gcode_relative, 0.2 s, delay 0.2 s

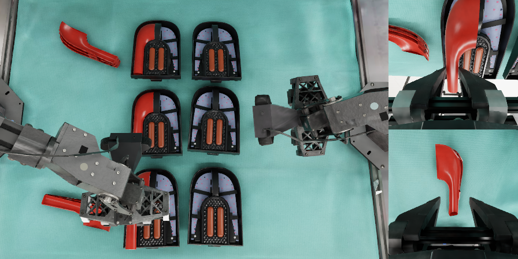R 5 -233 80, 25 4 -97, 96 10 25, 46. L -206 104 90, -25 4 -97, 2 -100 -5, 19. Camera -192 -10 791, 23 -1 -97, 1 -100 1

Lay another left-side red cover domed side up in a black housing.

T1 G91 G1 X5.9 Y6.0 Z-13.4 A0.0 B0.0 C0.0 S25.3
T2 G91 G1 X1.1 Y0.5 Z-7.2 A0.6 B-0.5 C-0.2 S0.0
